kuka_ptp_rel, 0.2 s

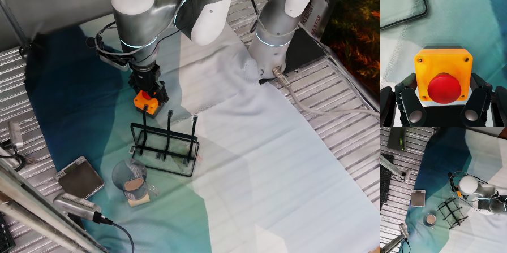R joints 9 -19 2 135 -2 63 -20, 454 -25 54, -1 -1 -100, 54 -84 0, 77. Camera 642 560 998, -24 -40 -88, -88 47 3

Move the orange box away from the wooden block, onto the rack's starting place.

PTP_REL {A1 -2.61, A2 0.77, A3 -0.82, A4 -3.99, A5 0.79, A6 -4.99, A7 -4.20}
GRIP(37.4)
